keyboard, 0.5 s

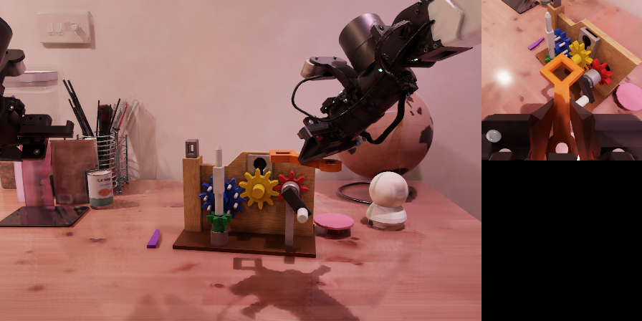R 103 151 643, -49 71 51, 72 0 69, 18. L -289 135 583, 1 58 82, -100 0 1, 29. Camera 350, 0 23 97, 100 0 0

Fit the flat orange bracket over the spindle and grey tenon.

R> a51 r25 w17 e1 x18
